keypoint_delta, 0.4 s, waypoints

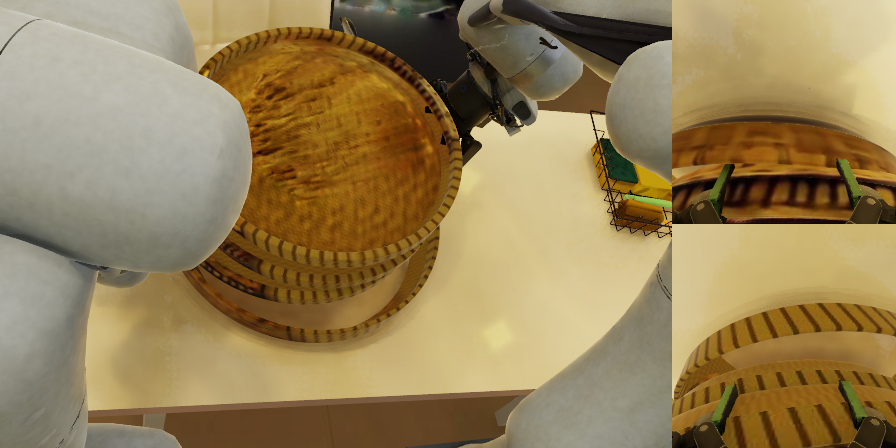R 350 828 716, -40 90 -17, 36 -1 -93, 88. L -10 869 539, 37 90 22, -51 0 86, 87. Camera 942, 21 81 54, 97 -25 0

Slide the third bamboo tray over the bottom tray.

R480494482499499502496500501 L499501501501500500500500499
